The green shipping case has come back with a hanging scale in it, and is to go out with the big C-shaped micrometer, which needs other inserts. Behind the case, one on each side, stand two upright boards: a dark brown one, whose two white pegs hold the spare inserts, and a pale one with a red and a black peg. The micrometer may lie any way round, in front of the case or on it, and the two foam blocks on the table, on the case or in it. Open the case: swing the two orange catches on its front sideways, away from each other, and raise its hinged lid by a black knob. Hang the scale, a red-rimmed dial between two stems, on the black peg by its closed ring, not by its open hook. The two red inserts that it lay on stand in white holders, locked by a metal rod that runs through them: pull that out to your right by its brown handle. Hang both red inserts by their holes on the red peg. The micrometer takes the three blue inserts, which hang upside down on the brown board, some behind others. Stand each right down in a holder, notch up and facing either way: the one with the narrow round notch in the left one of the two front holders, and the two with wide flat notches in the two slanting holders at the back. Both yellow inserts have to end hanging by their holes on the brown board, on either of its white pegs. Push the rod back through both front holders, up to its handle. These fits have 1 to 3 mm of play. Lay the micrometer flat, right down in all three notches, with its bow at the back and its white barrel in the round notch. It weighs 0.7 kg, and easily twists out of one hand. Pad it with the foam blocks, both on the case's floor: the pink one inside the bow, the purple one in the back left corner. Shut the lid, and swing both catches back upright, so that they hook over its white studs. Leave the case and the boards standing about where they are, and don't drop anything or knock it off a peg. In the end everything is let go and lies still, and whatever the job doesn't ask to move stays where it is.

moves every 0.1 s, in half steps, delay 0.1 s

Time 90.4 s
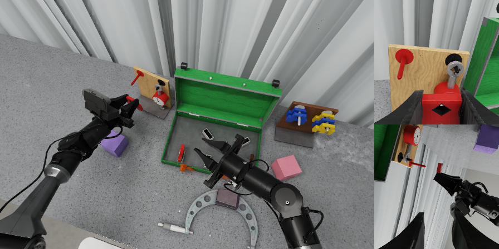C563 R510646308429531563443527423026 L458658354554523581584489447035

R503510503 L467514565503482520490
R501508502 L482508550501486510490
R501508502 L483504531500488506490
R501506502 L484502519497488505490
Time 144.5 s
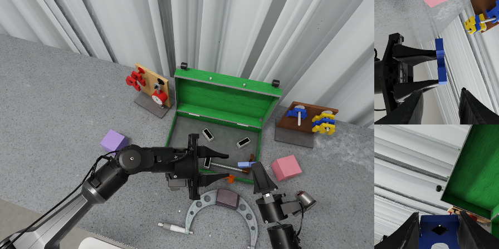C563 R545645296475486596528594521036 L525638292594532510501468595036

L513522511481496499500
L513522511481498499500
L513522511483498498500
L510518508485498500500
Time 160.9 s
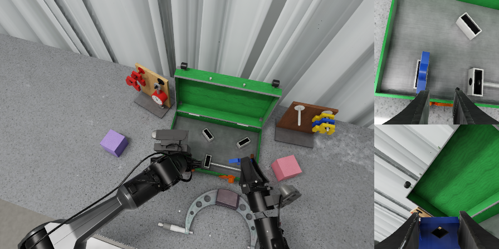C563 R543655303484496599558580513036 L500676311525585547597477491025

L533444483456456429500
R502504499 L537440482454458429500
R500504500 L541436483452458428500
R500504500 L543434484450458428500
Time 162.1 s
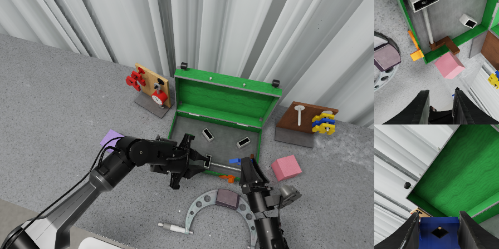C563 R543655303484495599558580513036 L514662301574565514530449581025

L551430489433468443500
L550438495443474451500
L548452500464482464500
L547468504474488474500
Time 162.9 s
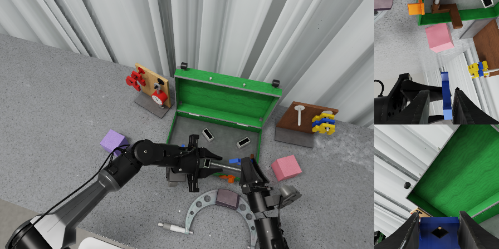C563 R543655303484495599558580513036 L524658299587549509503477597025

L515458502487494481500
L515458502487494481500
L513464501487494483500
L508474500488496487500
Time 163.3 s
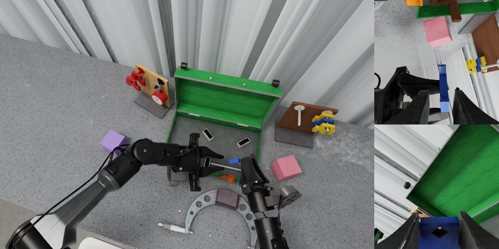C563 R543655303484495599558580513036 L525656300589545509500479598025

L504484501492498492500
L502490499497498495500
L501496498
hold
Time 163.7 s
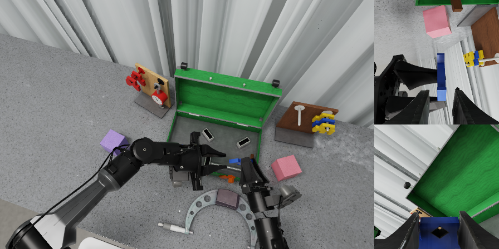C563 R543655303484495599558580513036 L526653300590542509498483598025

hold
hold
hold
hold
hold
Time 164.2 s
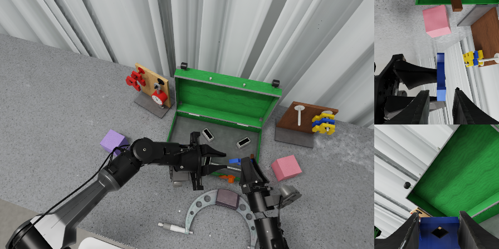C563 R543655303484495599558580513036 L526653300591541509498483599025

hold
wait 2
L519504503
L540510504499502498500
L553514505
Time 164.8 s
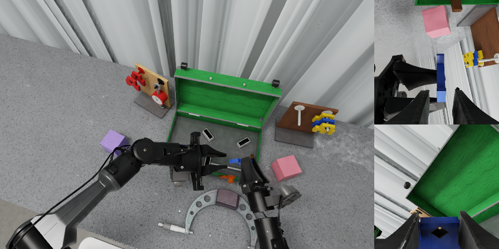C563 R543655303484495599558580513036 L527653300591541510498483598025

L553518506
L543514507
L533508506
L519502503
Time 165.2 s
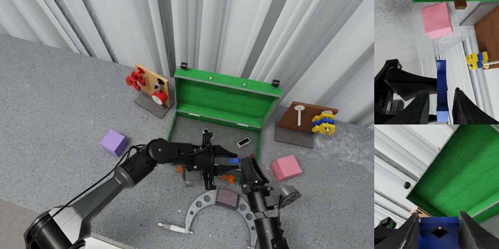C563 R543655303484495599558580513036 L535657301591541508499483599025

L511498501
L506496500
L504494501
L502496499
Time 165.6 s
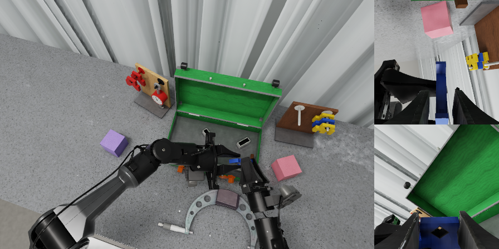C563 R543655303484495599558580513036 L536657301591541508498483599025

L502500499
hold
hold
hold
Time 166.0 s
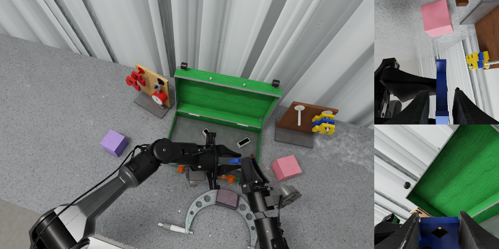C563 R543655303484495599558580513036 L537657301591541508498484599025

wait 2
L498502501499500498500
L498504501
L498504501
L496506501
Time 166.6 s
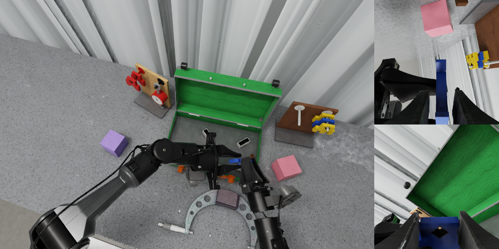C563 R543655303484495599558580513036 L537657301591540508498483599025

L496506501
L496506501
L498504501
hold
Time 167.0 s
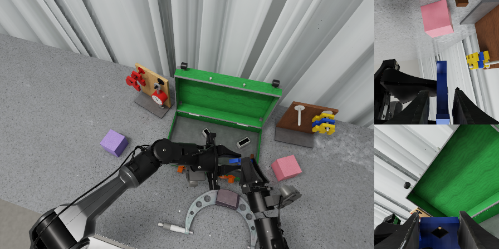C563 R543655303484495599558580513036 L537657301591540508499483599025

hold
L498504501
hold
hold
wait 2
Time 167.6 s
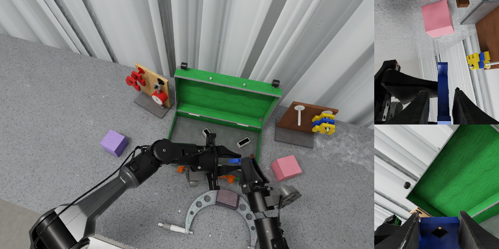C563 R543655303484495599558580513036 L537657301591540508499483599025

hold
L499500498500500500474
L499500498500500500474
L499500498500500500489
L499498498500502500491
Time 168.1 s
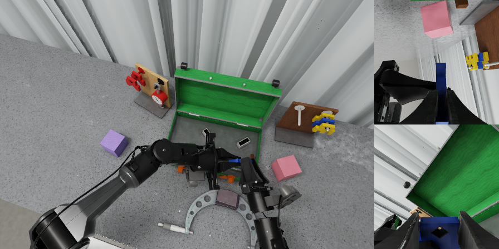C563 R543655303484495599558580513036 L537658301591540509498483599009

L499498498500502500492
L499498496500502500492
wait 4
R502500501500500500518
R502500501500500500518
R502500501501500502512
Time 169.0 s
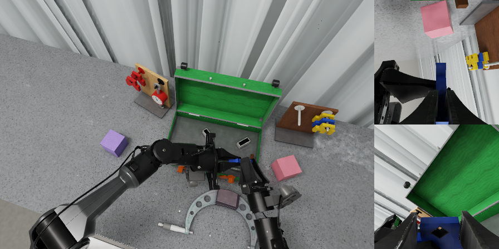C563 R543655303484495599558580513045 L537658301591540509498483599009

R501500502
R500500500
hold
hold
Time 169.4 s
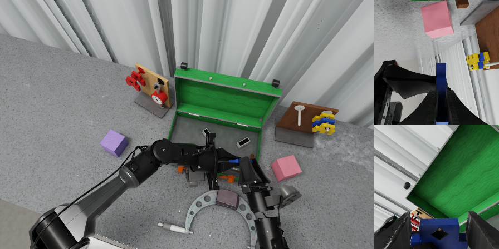C563 R543655303484495599558581513052 L537658301591540508498483599009

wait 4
R505502472 L505504511525510508491
R512506443 L510510522550522516491
R541510444494504485500 L515516531568530523491
R568508459491508473500 L514526536575532526491
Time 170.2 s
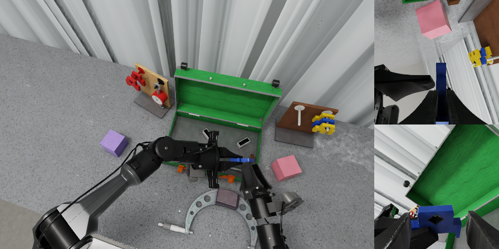C563 R545656298485496599558580512052 L538657302590542508507468595009

R602516502484514455500 L512528538578532527491
R621526534478516442500 L514524538579534526491
R633530556474518434500 L514520538579534526491
R637528563472520435500 L516518537581534524491
